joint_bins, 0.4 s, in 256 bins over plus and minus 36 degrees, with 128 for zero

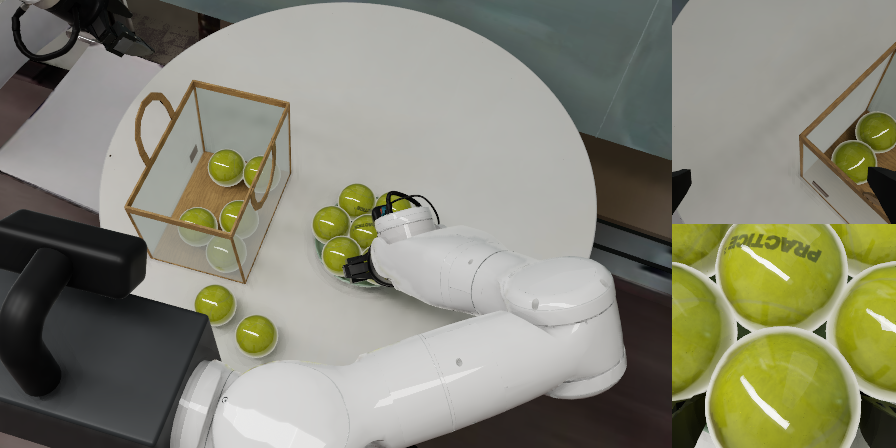R joints 11 -34 -50 -106 102 23 -16, 432 -207 47, 36 20 -91, 51 -86 1, 74. L joints -19 -36 23 -74 -73 43 -38, 582 239 307, 42 -42 -81, -71 -70 0, 87. Camera -200 -302 1165, 52 14 -84, 27 -96 1

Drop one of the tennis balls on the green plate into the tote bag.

128 128 128 129 129 129 129 52 128 128 128 128 128 128 128 208
